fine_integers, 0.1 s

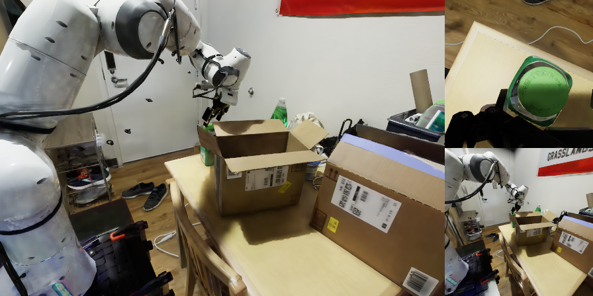R 627 346 209, -14 41 -90, 94 34 1, 84. Camera 120 -470 602, 51 72 -48, 83 -56 3
62667,34581,20886,-15883,-22585,-3694,8440

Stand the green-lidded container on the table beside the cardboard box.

62437,34404,28091,-15993,-22506,-3517,8440
